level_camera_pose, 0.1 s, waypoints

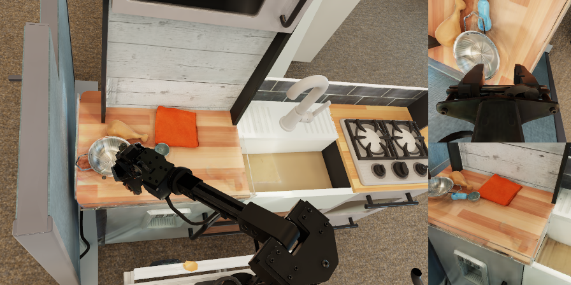R 11 652 269, -17 95 26, 42 31 -85, 38. Camera 876, 25 84 47, 96 -29 0
R503663317483595526542531415038

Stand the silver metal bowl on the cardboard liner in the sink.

R500665315487594532532535412038
